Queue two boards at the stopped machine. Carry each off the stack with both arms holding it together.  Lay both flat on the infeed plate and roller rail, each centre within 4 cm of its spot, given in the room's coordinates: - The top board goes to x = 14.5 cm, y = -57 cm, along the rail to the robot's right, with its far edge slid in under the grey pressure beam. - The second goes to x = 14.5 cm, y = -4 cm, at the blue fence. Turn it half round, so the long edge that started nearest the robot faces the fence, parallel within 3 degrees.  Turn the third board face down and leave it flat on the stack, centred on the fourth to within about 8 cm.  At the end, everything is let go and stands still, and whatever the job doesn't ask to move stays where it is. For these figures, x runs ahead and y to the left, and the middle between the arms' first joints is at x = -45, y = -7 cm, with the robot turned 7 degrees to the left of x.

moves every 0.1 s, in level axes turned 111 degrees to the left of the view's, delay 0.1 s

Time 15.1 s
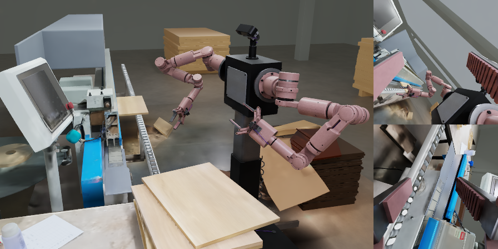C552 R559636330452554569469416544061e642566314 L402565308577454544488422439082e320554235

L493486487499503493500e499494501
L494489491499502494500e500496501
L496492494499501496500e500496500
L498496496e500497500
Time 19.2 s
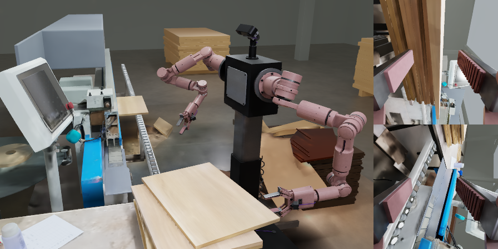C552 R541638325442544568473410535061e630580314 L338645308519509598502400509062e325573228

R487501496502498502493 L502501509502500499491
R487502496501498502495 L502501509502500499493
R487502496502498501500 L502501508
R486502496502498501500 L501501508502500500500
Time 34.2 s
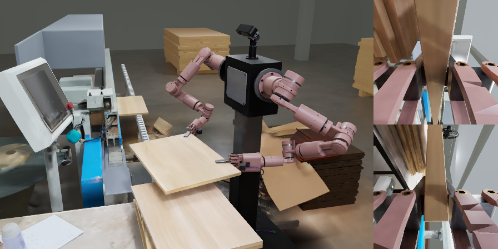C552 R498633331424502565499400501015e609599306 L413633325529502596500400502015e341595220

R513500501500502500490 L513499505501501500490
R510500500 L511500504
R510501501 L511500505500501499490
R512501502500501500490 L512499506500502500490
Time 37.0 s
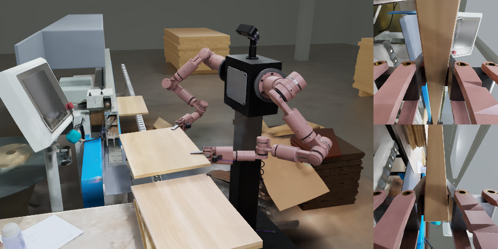C552 R532634338432501573499400501015e631593305 L447633342540502591500400502016e361615231

R512500503 L514499507
R512500503500501500490 L513499507500502500490
R512501503500502500490 L513499507
R509501502 L510499506
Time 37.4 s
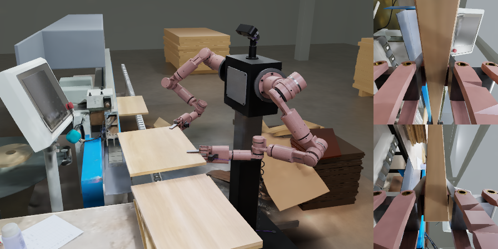C552 R537634339433501575499400501015e634592305 L453634345542501591500400501016e364618234

R509501502 L510499506500501499490
R511501503500501500490 L513500506
R512500503 L513499507501502500490
R512500503499501499490 L513499507
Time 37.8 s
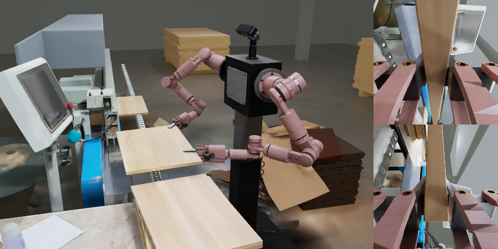C552 R541634340435501576499400501015e636591304 L457634348543501590500400501016e368620237

R512501503499501500490 L514499507
R509501502e507500496 L511499505500501500490
R509502502500501500490 L510500505
R510504503 L511502506500501500490
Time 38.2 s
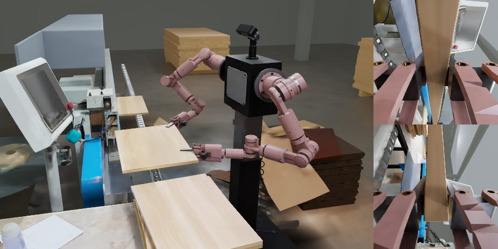C552 R546635342436502576499400502015e639589304 L462634350544501590500400501016e371621240

R511504503500501500490 L513503507500502500490
R512504503500502500490 L513503507
R512505503 L513503507
R509504502 L510502505501501500490
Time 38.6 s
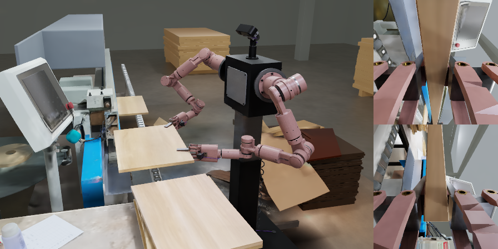C552 R551636343437502578499400502015e641589302 L467636353546501589500400502016e374623244

R506506502 L508504504
R506510502 L508509504
R506512501500501500490 L508511503500501500490
R506512501 L508510504
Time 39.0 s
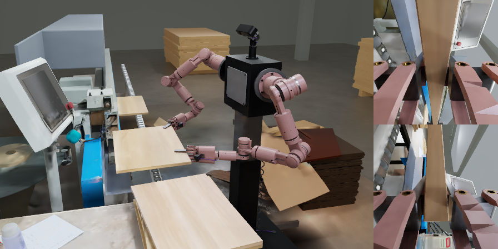C552 R554639344438502578499400502015e642590301 L470639355547501588500400501016e377624246

R506512502 L508510504
R505508502 L506507503500501500490
R503510500 L503508502e500500508
R502513500 L502511501
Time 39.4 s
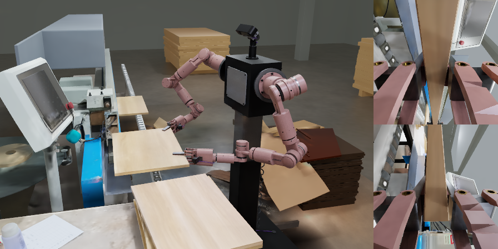C552 R556644345438502579500400502015e641592300 L472644356547501588500400501016e380624249

R501514500 L503513500
R501514501 L503513501
R501513501 L503513501
R501511500 L502510501
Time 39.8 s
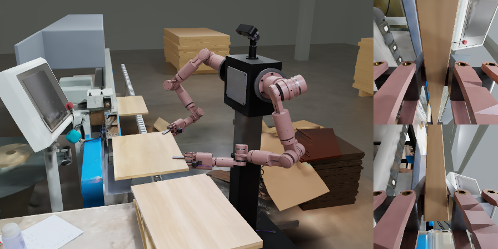C552 R557650345438502578499400502015e639595298 L473650356548501588500400502016e381624252

R501511500 L502510501
R501513500 L502512501
R501514500 L502513500
R501514500 L502513501
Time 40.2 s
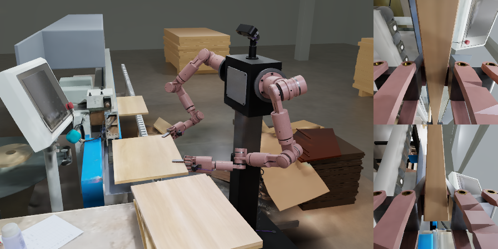C552 R557655345438502579499400502015e637598296 L473655357548501588500400502016e382625254

R501514500 L502513501
R500511500 L502510501
R501511501 L502510501
R501513501 L502512501
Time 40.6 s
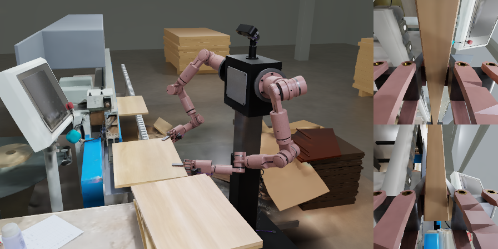C552 R558660345438502579499400502015e635602294 L474660357548501588500400502016e385625257

R501514500 L502513500
R501513500 L502513500
R501514500 L502514501e512501502
R501511500 L502510501e511501500
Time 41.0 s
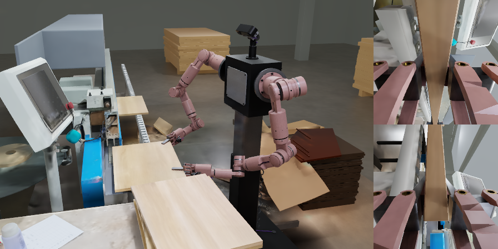C552 R558666345438502579499400502015e632605291 L474666357548501588500400502016e388625260

R500511501 L501510501
R500512501 L501512501
R501512501 L501512502
R501511501 L502510502
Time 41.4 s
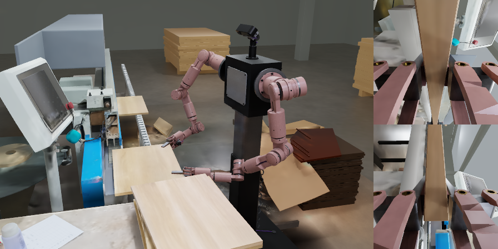C552 R558671346438502579499400502015e629609288 L474671357548502588500400502015e393625261

R501508500 L502507501
R500508500 L501506501
R500508501 L501508501
R500508501 L501507501
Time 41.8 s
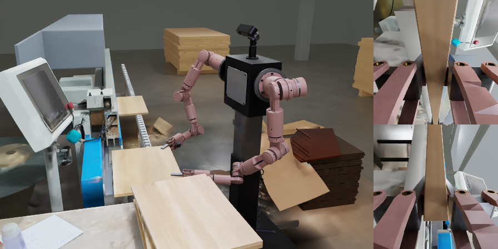C552 R558674347438500579499400500015e626611286 L474674358547500588500400500015e396625264

R501505503 L501504504
R501502505 L501502505
R501501506 L502501505
R501501505 L501501505
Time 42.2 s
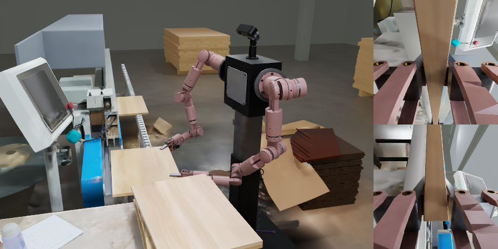C552 R558674349438499579500400499015e624612285 L475674360547500588500400499015e399624266

R500501504 L501501504
R500501504 L501501503
R501502503 L501501503
R501502502 L501502502
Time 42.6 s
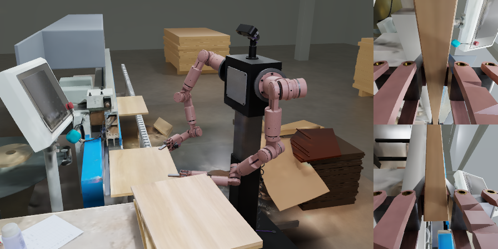C552 R559674351438499579500400499015e623612285 L475674362547500588500400499015e400624268

R501501502 L501501502
R500501503 L501501502
R500501503 L500502502
R501502502 L501501502
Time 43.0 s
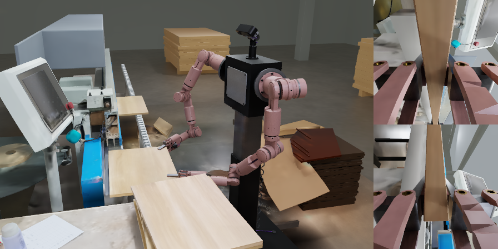C552 R559674352438499579500400499015e623612286 L475674363547500588500400499015e400624269

R501502502 L501501502
R501501502 L501502502
R500501502 L501502502
R500501502 L501501502
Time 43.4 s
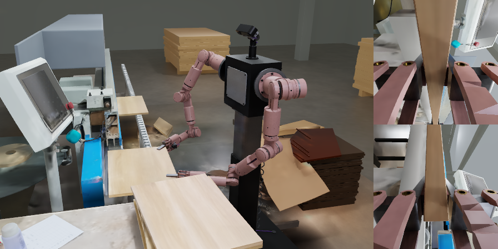C552 R559674353438499579500400499015e623612286 L475674365547499588500400499015e401623270

R501501502 L501501502
R501502502 L500501502
R501502502 L500501502
R500501502 L501502501
